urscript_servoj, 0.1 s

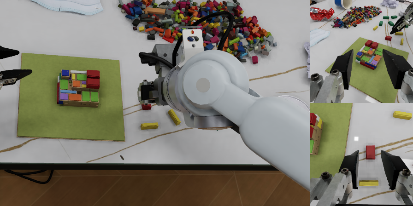R joints 41 24 -76 107 132 -37 49, 573 -295 47, 55 2 -84, 4 -100 0, 32. L joints 11 -53 18 -99 -51 32 24, 576 -57 131, 41 -86 -31, -90 -43 0, 44. Camera -15 -13 854, 55 -28 -78, -16 -96 23
servoj([0.7164, 0.4169, -1.3254, 1.8704, 2.2991, -0.6479, 0.8516]) # right
rq_move(172) # right
servoj([0.1898, -0.9265, 0.3099, -1.7242, -0.8967, 0.5670, 0.4128]) # left
rq_move(142) # left

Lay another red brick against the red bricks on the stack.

servoj([0.6959, 0.4052, -1.3326, 1.8593, 2.2583, -0.6492, 0.7996]) # right
rq_move(174) # right
rq_move(143) # left
